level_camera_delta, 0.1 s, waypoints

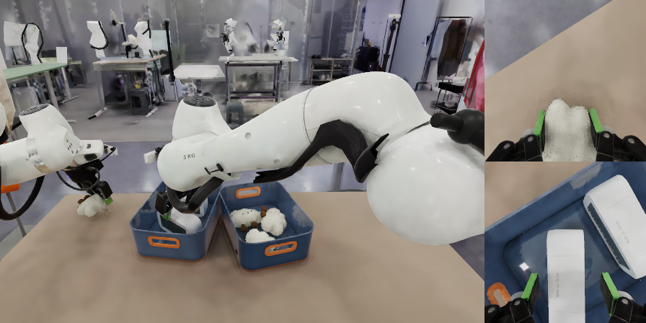R -178 464 675, -27 94 22, 62 0 79, 72. L -452 511 809, 16 94 31, 88 0 -47, 49. Camera 554, 0 42 91, 100 0 0

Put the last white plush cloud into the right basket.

R560450480499534500511 L550430490499500501459
